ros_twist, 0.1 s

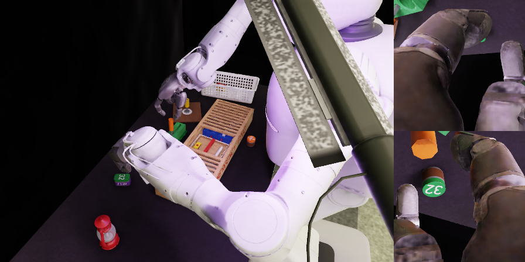R 515 13 138, -1 -1 -100, -100 10 1, 40, tips -51 -70 201, -48 -119 201, -26 -77 96, -5 -81 91, 14 -87 80. L 498 258 143, 6 -34 -94, 98 18 0, 16, tips -40 83 194, -39 105 192, -22 72 103, -2 75 100, 16 82 88. Camera 82 756 804, 30 -69 -66, -91 -40 1

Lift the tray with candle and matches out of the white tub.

right_twist: {linear: {x: 0.000, y: 0.000, z: 0.000}, angular: {x: 0.00, y: 0.00, z: 0.00}}
right_gripper: {position: 0.043}
right_thumb: {thumb_x: 0.000, thumb_y: 0.000, thumb_z: 0.000}
right_index: {index_x: 0.000, index_y: 0.000, index_z: 0.000}
right_middle: {middle_x: 0.000, middle_y: 0.000, middle_z: 0.000}
right_ring: {ring_x: 0.000, ring_y: 0.000, ring_z: 0.000}
right_little: {little_x: 0.000, little_y: 0.000, little_z: 0.000}
left_twist: {linear: {x: -0.206, y: -0.409, z: -0.151}, angular: {x: 0.08, y: 0.02, z: -0.74}}
left_gripper: {position: 0.019}
left_thumb: {thumb_x: 0.000, thumb_y: 0.000, thumb_z: 0.000}
left_index: {index_x: 0.000, index_y: 0.000, index_z: 0.000}
left_middle: {middle_x: 0.000, middle_y: 0.000, middle_z: 0.000}
left_ring: {ring_x: 0.000, ring_y: 0.000, ring_z: 0.000}
left_little: {little_x: 0.000, little_y: 0.000, little_z: 0.000}
